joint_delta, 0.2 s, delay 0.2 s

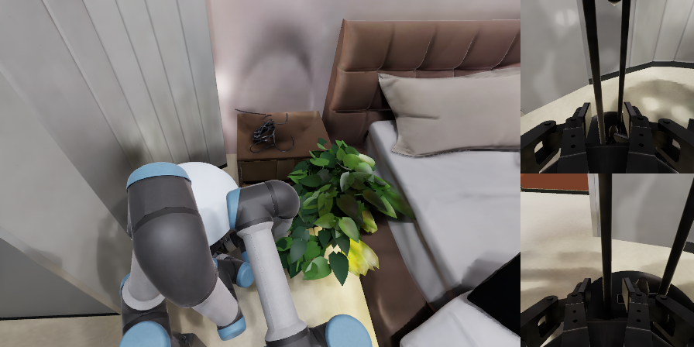R joints -164 -20 105 -165 -22 -101, 393 241 55, -32 87 -37, 94 34 -1, 36. L joints -249 -67 150 -126 -42 -144, 353 213 228, 52 72 -46, 81 -59 -2, 36. Camera -105 -23 1187, 68 -3 -73, -4 -100 0

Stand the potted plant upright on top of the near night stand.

R493493505515498484501 L500500500500500500499
